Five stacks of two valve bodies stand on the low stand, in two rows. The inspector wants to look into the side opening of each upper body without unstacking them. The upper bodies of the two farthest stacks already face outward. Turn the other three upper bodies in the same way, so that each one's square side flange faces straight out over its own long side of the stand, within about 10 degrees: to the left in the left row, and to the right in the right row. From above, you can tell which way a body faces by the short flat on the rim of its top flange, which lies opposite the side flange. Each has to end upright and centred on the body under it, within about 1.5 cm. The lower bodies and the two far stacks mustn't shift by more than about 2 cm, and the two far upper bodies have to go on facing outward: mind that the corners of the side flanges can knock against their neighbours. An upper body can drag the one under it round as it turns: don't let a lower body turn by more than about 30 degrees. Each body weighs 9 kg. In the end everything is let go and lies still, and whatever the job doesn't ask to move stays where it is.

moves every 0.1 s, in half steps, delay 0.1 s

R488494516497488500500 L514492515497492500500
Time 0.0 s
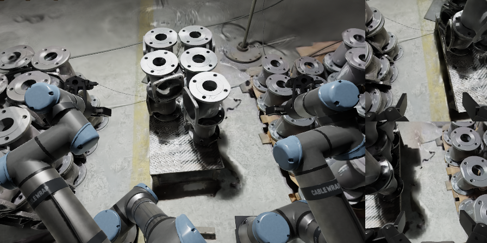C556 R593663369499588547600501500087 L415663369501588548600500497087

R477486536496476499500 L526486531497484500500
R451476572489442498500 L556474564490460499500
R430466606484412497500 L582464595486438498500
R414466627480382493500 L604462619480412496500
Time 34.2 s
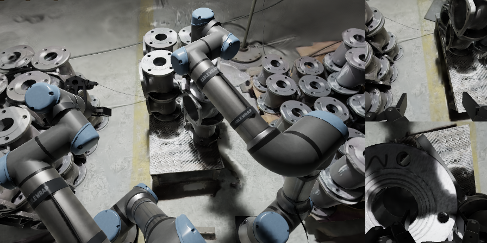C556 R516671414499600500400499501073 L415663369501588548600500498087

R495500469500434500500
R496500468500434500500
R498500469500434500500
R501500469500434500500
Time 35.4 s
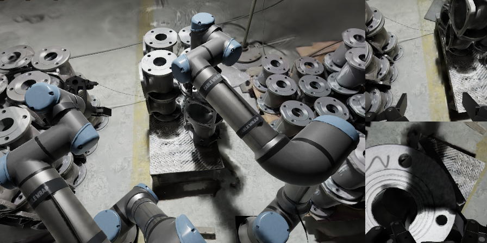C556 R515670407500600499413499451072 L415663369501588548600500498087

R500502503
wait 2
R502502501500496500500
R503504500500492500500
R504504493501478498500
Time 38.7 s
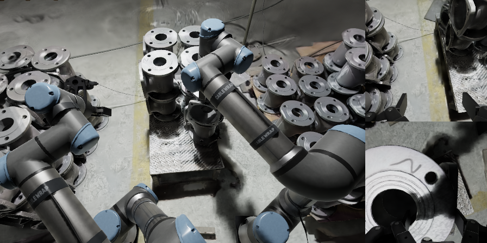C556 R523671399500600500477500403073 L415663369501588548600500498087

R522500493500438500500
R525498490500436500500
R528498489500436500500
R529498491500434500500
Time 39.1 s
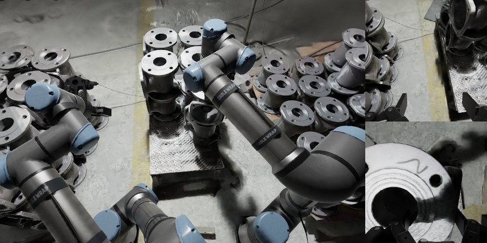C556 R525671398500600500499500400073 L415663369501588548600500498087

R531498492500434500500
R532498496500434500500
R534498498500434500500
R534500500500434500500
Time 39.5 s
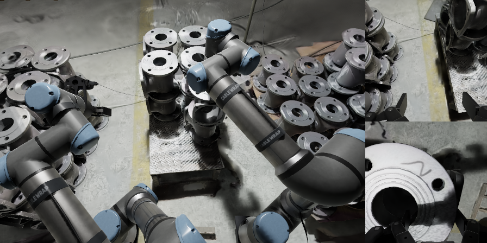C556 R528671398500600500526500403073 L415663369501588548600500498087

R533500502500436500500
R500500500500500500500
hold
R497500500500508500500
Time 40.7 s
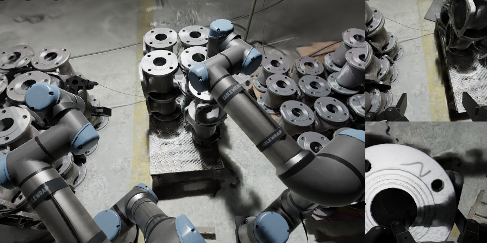C556 R530671398500600499533499406072 L415663369501588548600500498087

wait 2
R507498498
R514498496
R525498493
R535498490503500500500
R533500489
R526500488
R518500489
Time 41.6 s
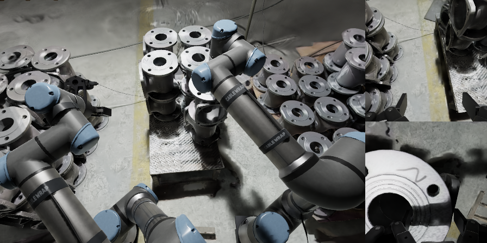C556 R533670397500600500533500406072 L415663369501588548600500498087

R510500488
R507500485
R507500482
R506500481
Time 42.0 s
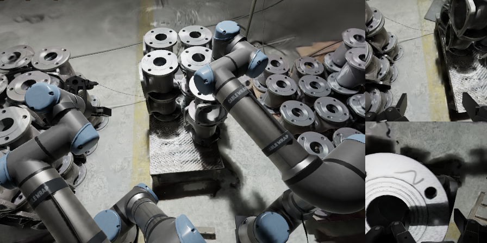C556 R534670396500600501533501406073 L415663369501588548600500498087

R503500481
R504500483
R503500484
R502500491
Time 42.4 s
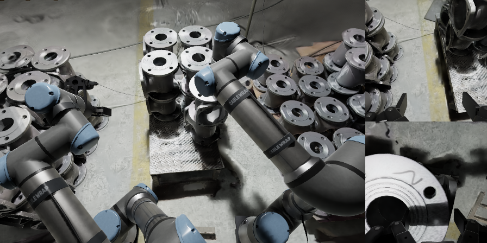C556 R534670395500600501533501406073 L415663369501588548600500498087

R503500500
R496500505497510500500
R491500508497522500500
R475500505499550502500
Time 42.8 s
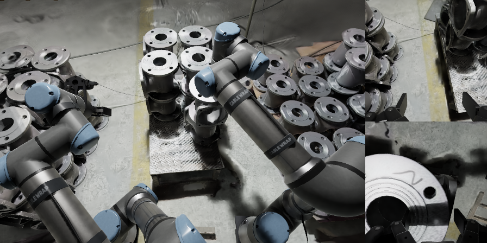C556 R534670394500600500532500405072 L415663369501588548600500498087

R462502501500574500500
R449502501500596500500
R439502503500612500500
R437502512500620500500
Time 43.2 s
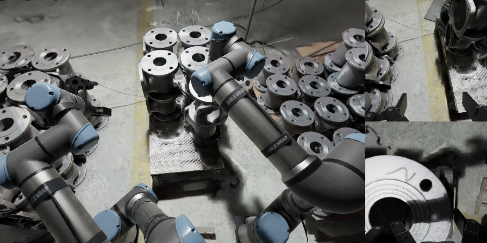C556 R530670394500600500506500400072 L415663369501588548600500498087

R436502516500624500500
R438502526500626500500
R442500534498628499500
R448500542498628499500
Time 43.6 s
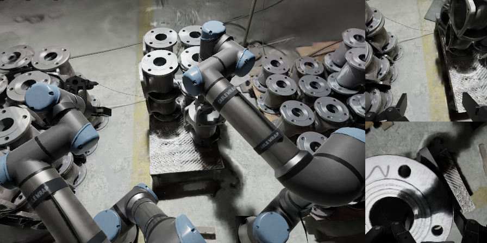C556 R521670397500600500451500413072 L415663369501588548600500498087

R453500549498628499500
R460502555498628499500
R466502558500628500500
R476502561500626500500
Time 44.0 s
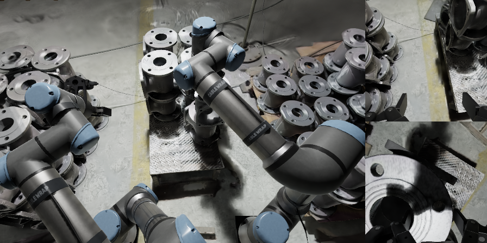C556 R515670402500600500413500450072 L415663369501588548600500498087

R488502563500624500500
R495502554500604500500
R503502545498584499500
R505502531498556499500
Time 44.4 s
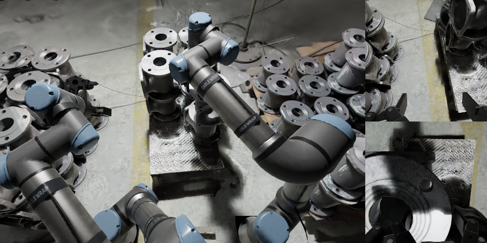C556 R513670409500600500400500492072 L415663369501588548600500498087

R504502520498534499500
R504502511500518500500
R503502505500508500500
R503502503
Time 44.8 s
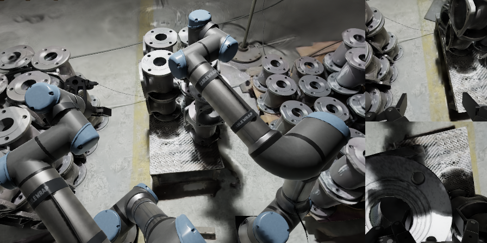C556 R514670412500600500401500510072 L415663369501588548600500498087

hold
hold
hold
hold
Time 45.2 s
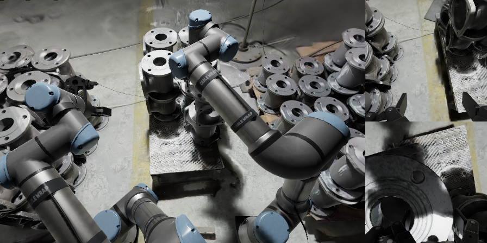C556 R514670412500600500401500512072 L415663369501588548600500498087

hold
hold
hold
hold
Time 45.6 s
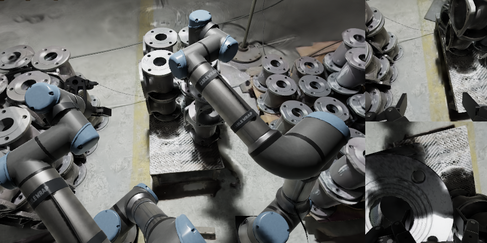C556 R514671412500600500401500511072 L415663369501588548600500498087

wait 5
R503500505
R506500508
R509500511500494500500
R511500512500488500500
R509502505498472499500
R504504498498460499500
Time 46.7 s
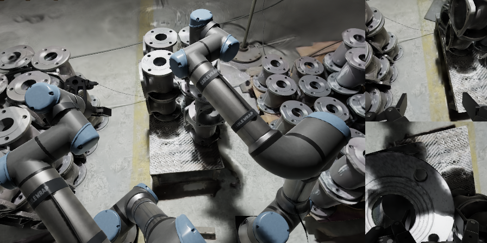C556 R515670413500600500400500508072 L415663369501588548600500498087

R501504490498448499500
R500504484500442500500
R498504477500438500500
R501502472500436500500
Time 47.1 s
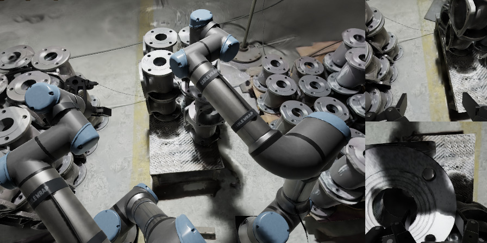C556 R515670412500600500401500490073 L415663369501588548600500498087

R502500470500436500500
R501500469500434500500
R501500469500434500500
R503500469500434500500
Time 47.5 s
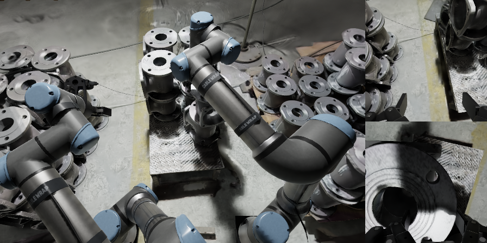C556 R515670408500600500408500461073 L415663369501588548600500498087

R506500471500434500500
R508500470500434500500
R509500471500434500500
R512500471500434500500
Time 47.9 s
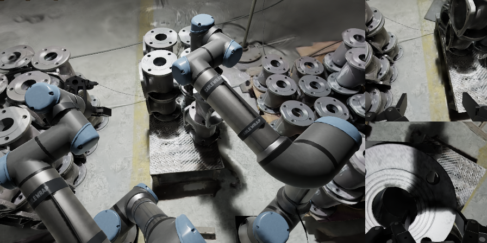C556 R516670405500600500420500441073 L415663369501588548600500498087

R514500472502434501500
R515502473502434501500
R518502476502434501500
R520502477500434500500
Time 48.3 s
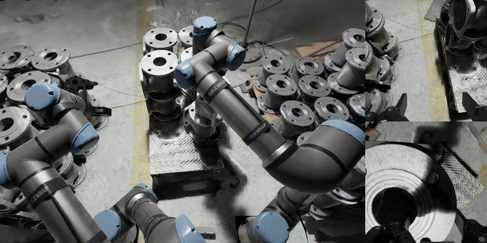C556 R518670401500600500438500421072 L415663369501588548600500498087

R521502479500434500500
R523502480500434500500
R524502481500434500500
R526500483500434500500
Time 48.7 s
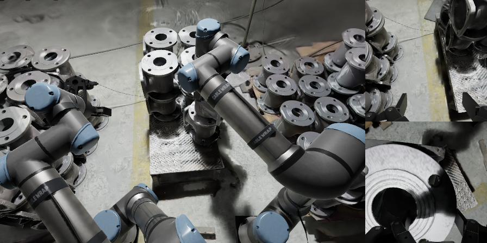C556 R520670399500600500462500407072 L415663369501588548600500498087

R527500484500434500500
R529500485500434500500
R530500486500436500500
R530500489500436500500
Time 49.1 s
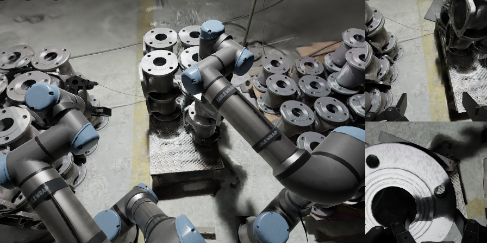C556 R523670396500600500489500401072 L415663369501588548600500498087

R531502492500436500500
R532502493500436500500
R532502493500434500500
R532502496500434500500
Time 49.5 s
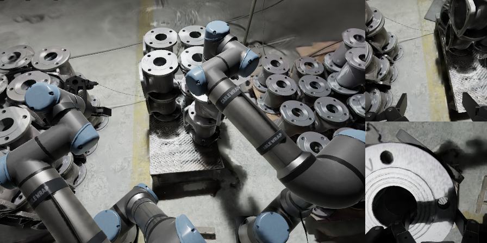C556 R527670396500600501515501401073 L415663369501588548600500498087

R533500499500436500500
R531500503500436500500
R527500505500446500500
R500500500500500500500
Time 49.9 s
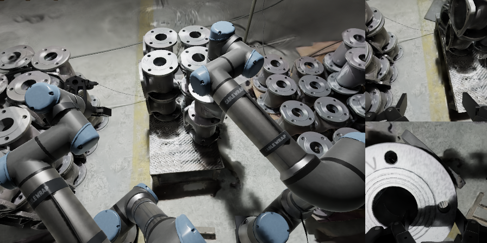C556 R530670395500600500540500408073 L415663369501588548600500498087

R500500500500500500500
R496500499500508500500
R496500499500506500500
hold
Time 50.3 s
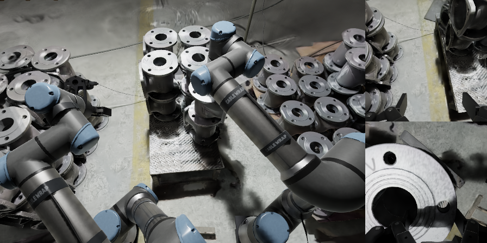C556 R531670395500600500541500409072 L415663369501588548600500498087

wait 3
R507500501
R516502503
R532502506500486500500
R547502509500472500500
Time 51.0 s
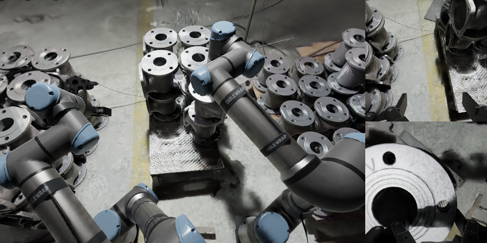C556 R531670395500600500541500409072 L415663369501588548600500498087

R554502517498444499500
R556502524498422499500
R543502527498420499500
R530502526500424500500
